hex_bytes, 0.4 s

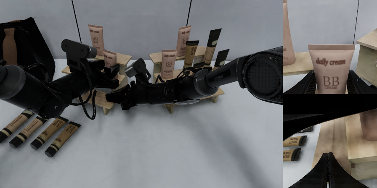R -85 384 405, -94 29 16, 25 31 92, 0. L -85 313 457, 49 18 86, 87 0 -49, 38. Camera 439, 1 68 74, 100 -1 0

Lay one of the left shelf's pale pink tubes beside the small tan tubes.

7FF7F8805800800800FFF8A483469881760E7DDFFF
